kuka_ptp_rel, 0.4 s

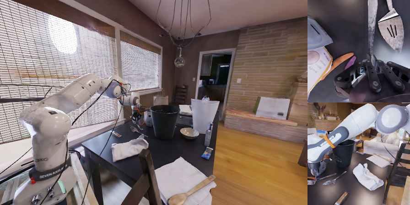R joints 18 56 11 -71 -13 127 -43, 682 326 50, 2 0 -100, -97 24 -2, 11. Camera 25 -601 544, 69 69 -23, 71 -71 1

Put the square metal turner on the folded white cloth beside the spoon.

PTP_REL {A1 -0.09, A2 0.03, A3 0.12, A4 -0.12, A5 -0.22, A6 0.14, A7 0.21}
GRIP(0.0)
